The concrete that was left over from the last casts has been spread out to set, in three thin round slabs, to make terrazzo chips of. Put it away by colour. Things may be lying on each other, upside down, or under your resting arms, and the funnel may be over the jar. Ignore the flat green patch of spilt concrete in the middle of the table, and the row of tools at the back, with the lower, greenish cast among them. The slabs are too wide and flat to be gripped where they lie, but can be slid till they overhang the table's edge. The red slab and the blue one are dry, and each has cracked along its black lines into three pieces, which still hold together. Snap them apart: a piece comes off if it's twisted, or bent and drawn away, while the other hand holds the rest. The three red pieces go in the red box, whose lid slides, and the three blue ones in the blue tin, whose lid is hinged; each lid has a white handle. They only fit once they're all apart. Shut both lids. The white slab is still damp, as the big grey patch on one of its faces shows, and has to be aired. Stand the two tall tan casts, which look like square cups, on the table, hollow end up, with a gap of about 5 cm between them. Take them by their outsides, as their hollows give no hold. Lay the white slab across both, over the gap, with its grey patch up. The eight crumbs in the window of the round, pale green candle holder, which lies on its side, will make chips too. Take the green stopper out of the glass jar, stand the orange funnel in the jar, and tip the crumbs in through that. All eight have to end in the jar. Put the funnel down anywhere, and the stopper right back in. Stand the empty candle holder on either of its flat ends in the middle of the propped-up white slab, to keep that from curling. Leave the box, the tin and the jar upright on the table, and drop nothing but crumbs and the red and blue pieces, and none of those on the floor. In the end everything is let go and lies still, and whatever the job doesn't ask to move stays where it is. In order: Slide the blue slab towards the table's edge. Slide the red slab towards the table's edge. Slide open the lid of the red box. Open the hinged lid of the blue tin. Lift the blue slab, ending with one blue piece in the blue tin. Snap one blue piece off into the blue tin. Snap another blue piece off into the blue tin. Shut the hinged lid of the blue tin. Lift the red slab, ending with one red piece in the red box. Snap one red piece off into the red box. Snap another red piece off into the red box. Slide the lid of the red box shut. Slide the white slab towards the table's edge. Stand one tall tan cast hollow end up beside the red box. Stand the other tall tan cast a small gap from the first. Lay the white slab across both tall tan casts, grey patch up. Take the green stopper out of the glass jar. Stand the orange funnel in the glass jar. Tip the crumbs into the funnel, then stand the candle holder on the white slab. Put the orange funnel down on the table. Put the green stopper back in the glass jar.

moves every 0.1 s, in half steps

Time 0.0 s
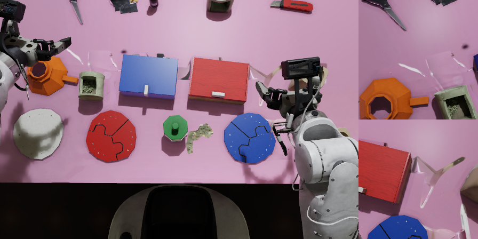C580 R558680306490556582599500512121e574677183 L418677336525557578595499470121e392657210

R493510489496490500493 L513514475498510502492
R489520478494478497493 L528526453498518502492
R493526475493476495495 L529532445496520502495
R493528473493478495493 L529532443496520502492
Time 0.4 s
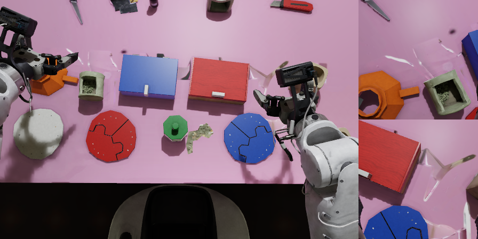C580 R555683303479559578596499526113e577675181 L423681327534558574591499459112e390657204

R491528473492476497493 L529530441496520503492
R491528473492478497495 L529532443496518503495
R495528475493478495492 L529530443496520502491
R489528472490474497493 L529532441496522502492
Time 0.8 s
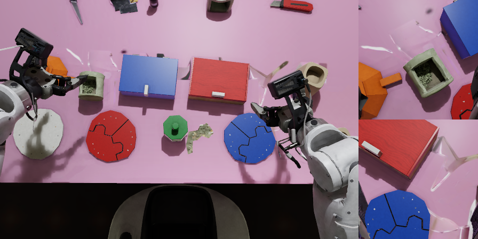C580 R552688297467563570590499543104e582673179 L429687316543561567584500446102e388656197

R493526473490476497500 L527530445496520503495
R493526475493478495493 L529532443496520503492
R491528473493476495494 L534532440496522502492
R489528472492476497500 L531534441496520502495
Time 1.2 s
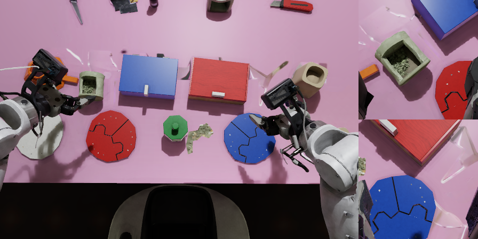C580 R550693292458568560581499558096e588671179 L435693305551563558575499434092e386655192

R491528475492478497492 L529534443496520503491
R489530472491476495493 L532534439496522503492
R489526474493476495495 L531532441496520502495
R489524476492476497493 L531532441496520502492
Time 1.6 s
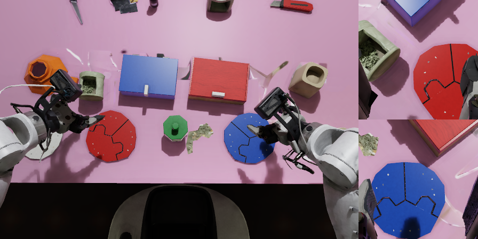C580 R547698286450572548570501571088e592669181 L442699293558565549565499424083e385653188

R489526474492476497493 L532534439496522503492
R491524475493476495495 L531532443496520503495
R491522477492478497492e536478517 L531530445496518502491
R492520481494480497494e538476517 L526526451496518502492
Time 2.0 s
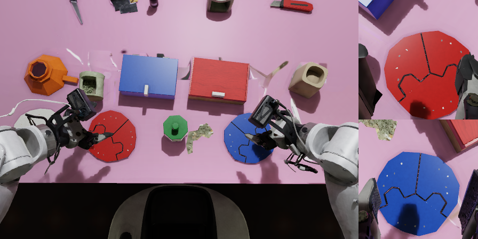C580 R545703281444575536557503582079e597666183 L448705283563567539554498416073e384652185

R494520481495482495500 L521524456496516502495e484484498
R494516485496486498500 L518518466498512502500e482482502
R495510489496490500500 L514516471498510502500
R495510489496488500493e524482515 L508508485
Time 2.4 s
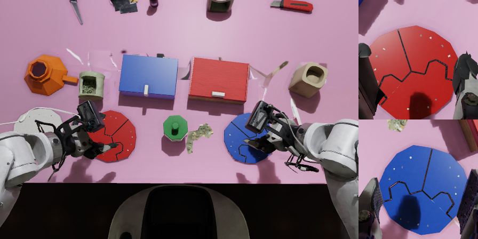C580 R543705278442576528549505587076e600664185 L451708277565568533547497412070e382650185

R495512489496486498493e528478518 L501502494
R497514488496488498495
R495510489498490498500 Le487486508
R495510489498490498500 Le485484508
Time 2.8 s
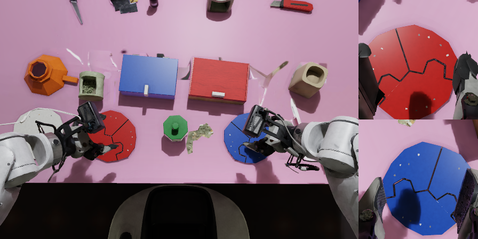C580 R542708276441578522542506591070e604661188 L451709276565568532547497412070e381649185

R497510490496490498500e522480517
R497510492496492500500e526476517
R500506496
hold
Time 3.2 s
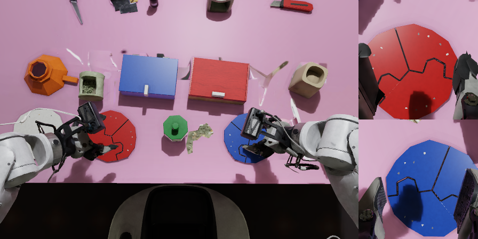C580 R542709274440578518538508592070e606659190 L451709276565569532547497412070e380648186

hold
hold
R509518521
R517538542
R519540547
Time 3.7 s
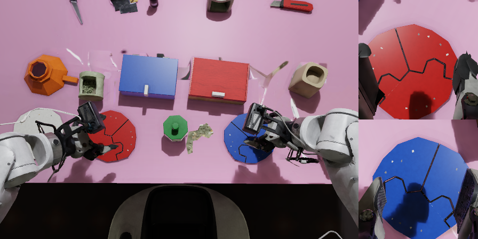C580 R544714279440578518538508592070e605660194 L451708276565569532547497412070e380648186

R515540542e497498540
R514540538e503490539
R518538530
R513530526
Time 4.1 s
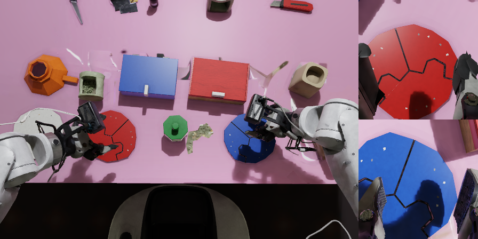C580 R547721286440578518538508592070e604660200 L451708276565569532547497412070e380648186

R504516517
R501516508e514482518
R500518504e520478517
R508524499
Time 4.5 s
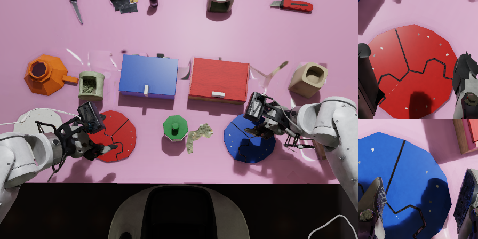C580 R547725288440578518538508592070e605658203 L451708276565569532547497412070e380648186

R504518500
R502516502
R498514502e510486513
R498516502e514480516
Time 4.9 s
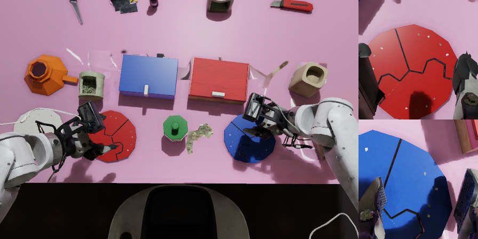C580 R547728288440578518538508592070e605657204 L451708276565569532547497412070e380648186

R504512500
R504506500
hold
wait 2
R492502479
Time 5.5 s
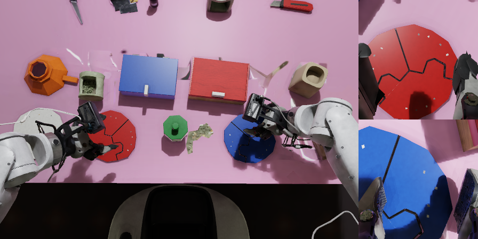C580 R547729288440578518538508592070e607656204 L451708276565569532547497412070e380648186

R483500458
R477502441
R475502439
R475502437e526476471
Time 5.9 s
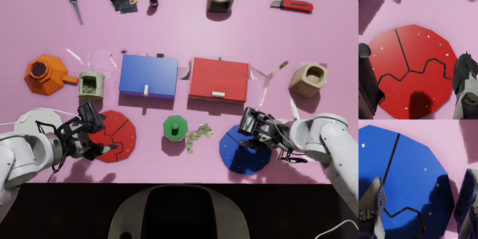C580 R543729278441578519539507592070e610654198 L451708276565569532547497412070e380648186

R473500436e525474473
R474502432
R472502434
R474502434
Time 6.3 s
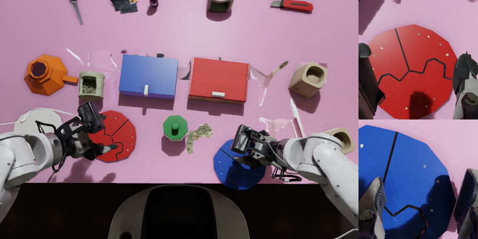C580 R539729267441578519539507592070e614650193 L451708276565569532547497412070e380648186

R474502434
R483502458
R492502479
R498456496
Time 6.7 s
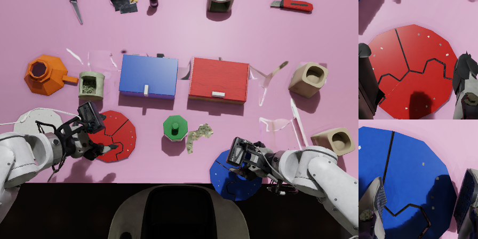C580 R536728260441578518538508592070e616647190 L451708276565569532547497412070e380648186

R498414496
R489396478
R481404455
R485446460
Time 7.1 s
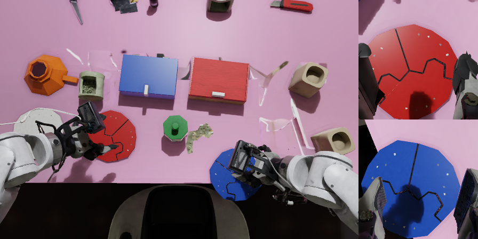C580 R534710255440578518538508592070e622637189 L451708276565569532547497412070e380648186

R494482483
hold
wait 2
L493520523
L485538544
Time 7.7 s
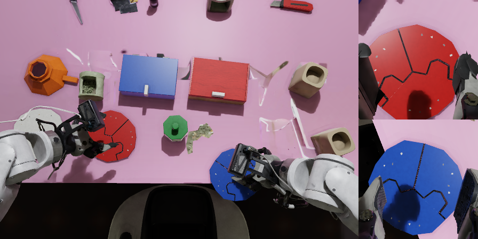C580 R534709254440578518538508592070e623635189 L450711279566568532546497411070e381649188

L482540548
L487540545
L489540539e505506541
L490536533e499498540
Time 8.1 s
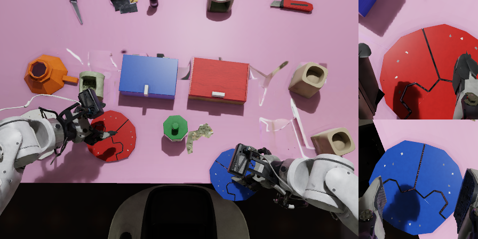C580 R534709254440578518538508592070e623635189 L448718287566568532547496412070e384653195

L485532526
L490520515
L499518506
L502522502e494494513
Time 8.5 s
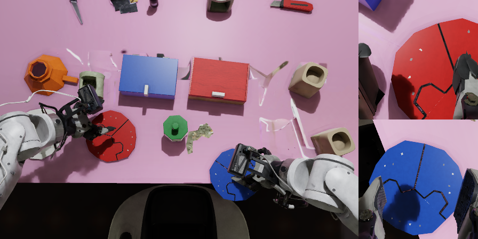C580 R534709254440578518538508592070e623635189 L446722290566568533547497412070e384653199

L502522500e492490515
L496520500
L496518500
L498518502
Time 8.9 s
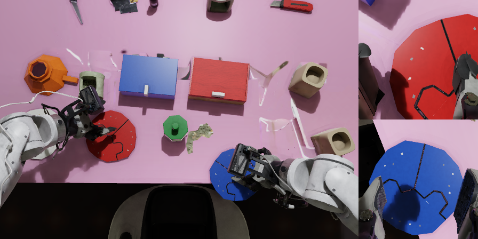C580 R534709254440578518538508592070e623635189 L446726291565568532547497412070e384652201

L500518500
L500514500e495492511
L500508498e491490509
L498504500
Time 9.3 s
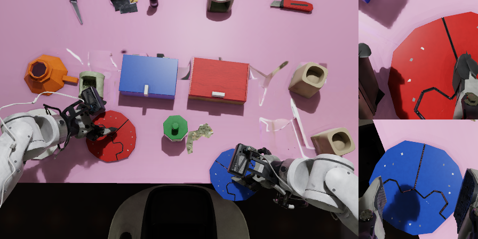C580 R534709254440578518538508592070e622635189 L446727291566568532547497412070e383651202

hold
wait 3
R496498520502514496500 L511500477
R493496539505530493500 L524500455
R488492545507534495500 L532502435
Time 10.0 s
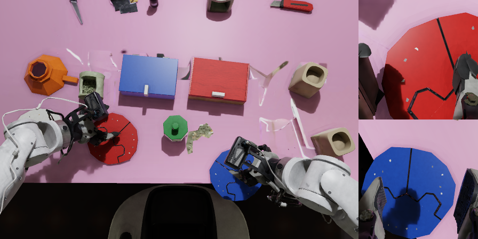C580 R533709259447580527551505586070e621639188 L449727286565568533547497412070e382650199

R488492547507532495500 L533502431
R488494547507534495500 L533502431
R486492549506534497500 L533502431
R484492546504534497500 L532500433
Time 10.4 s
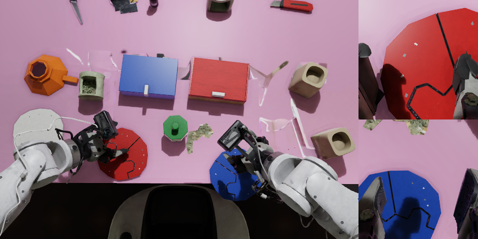C580 R532708269459581543571499570070e615648189 L456727274565568533548497412070e380649192

R486492551506534497500 L533500431
R484492550506534499495 L533502431
R488494551504534498495 L535502430
R486494553504534498495 L522502454
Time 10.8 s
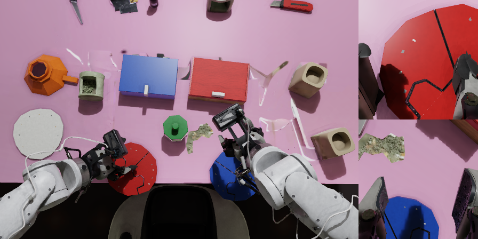C580 R530707279474580554587495549066e606659193 L462728262565568533547497412070e379646186

R485494555504536500500 L509502479
R486494549502530500500 L500470496
R489494543502526500500 L500440498
R491494539504524500500 L500426500
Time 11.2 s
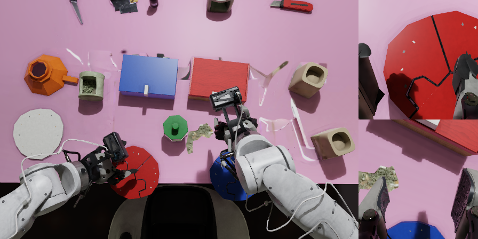C580 R528706288486579560596495529064e596666199 L462720260565569532547496412070e376643185

R491496539504522502500 L508432485
R491496539502522502500 L516436470
R493496539502522500500 L519440460
R495496526502514500500 L511462473
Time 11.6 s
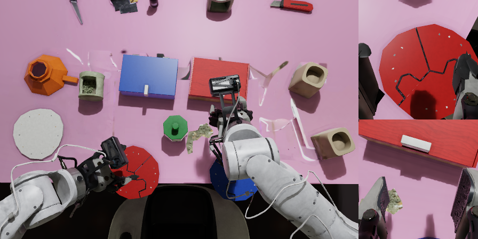C580 R527705295495578562599496514064e588670204 L465709256565568532547497412070e372636184

R494496530502516500500e454518511 L505486489
R495498538502522502500e442522513
R492498535502524504500
R497498522502514500500
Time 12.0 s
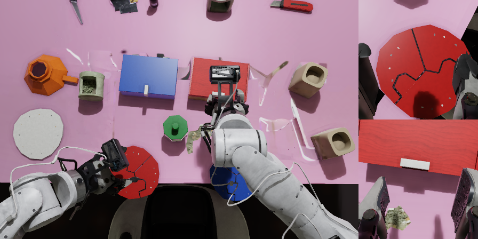C580 R526705301502577563600497500064e579673207 L465708255565569532547497412070e372635184

R496496520502508500500e462512499
R498500520502510502500e452516494
R496502518500512502500
R498502516500510500500
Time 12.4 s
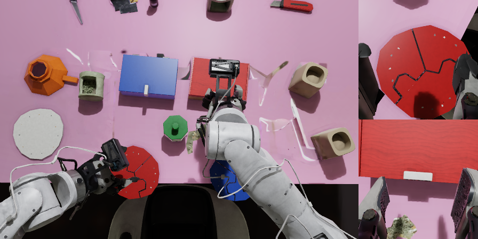C580 R525704305506577564600498493064e572675207 L465708255565568532547497412070e372635184

R498498518502510500500e458510495
R498498516502510500500e449512488
R497502512500510504500
R499502508
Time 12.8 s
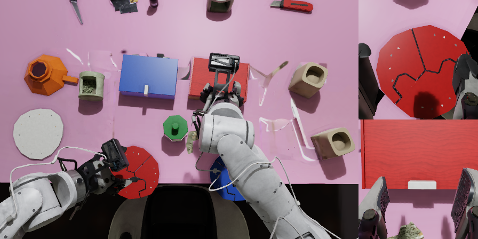C580 R525704307509577564599500487064e565676206 L465708255565568532547497412070e372635184

R501500506e479504493
R503498504e481504492
hold
hold
